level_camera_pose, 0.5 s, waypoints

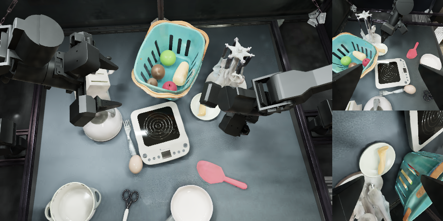R 142 722 329, -44 82 38, -85 -51 11, 85. L -113 511 274, 76 64 11, 15 -1 -99, 86. Camera 823, 0 92 39, 100 1 0
R536681332456582538415449511085 L472628319576564511515499401086

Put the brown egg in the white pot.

R536674330455582536416448513086
